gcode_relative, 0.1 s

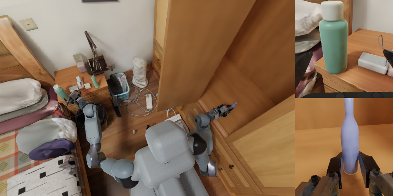R 133 -686 585, 1 -99 -11, -100 -1 -1, 24. L 782 471 585, 86 49 -15, 49 -87 0, 101. Camera -100 143 1632, 47 -21 -86, -40 -92 0

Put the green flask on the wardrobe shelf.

T1 G91 G1 X-5.6 Y-3.8 Z-5.2 A1.7 B0.1 C-1.4 S0.0
T2 G91 G1 X1.5 Y3.0 Z1.8 A-0.1 B0.0 C0.7 S101.4
